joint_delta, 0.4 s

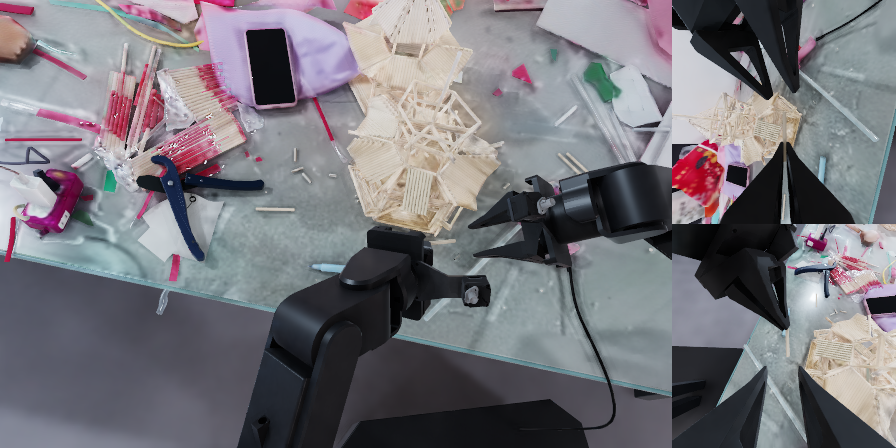R joints -42 8 53 -98 -45 29 68, 363 134 172, 10 71 -70, 99 1 15, 34. L joints 7 -42 -1 120 0 -65 -18, 363 207 159, 57 -60 -57, -72 -1 -70, 3. Camera 152 368 699, 42 -9 -90, -10 -99 5

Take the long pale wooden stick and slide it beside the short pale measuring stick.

R500500500500498500500501 L502497501509502497505497
